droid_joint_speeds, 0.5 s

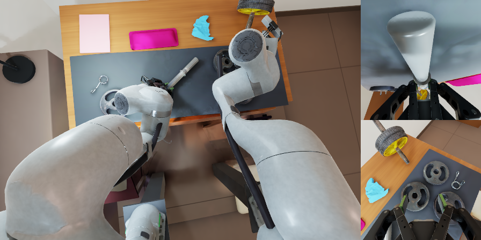R joints 69 48 -62 -109 9 147 69, 690 -238 155, 35 -50 -79, -82 -58 1, 83. L joints 10 38 -29 -116 -76 173 -60, 624 112 18, 35 -47 -81, 81 59 1, 28. Camera 396 136 737, 7 -8 -99, -14 -99 7

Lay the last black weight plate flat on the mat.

[0.04, -0.05, -0.04, -0.04, -0.05, -0.01, 0.02, 0.05, 0.00, 0.00, 0.00, 0.00, 0.00, 0.00, 0.00, 0.99]
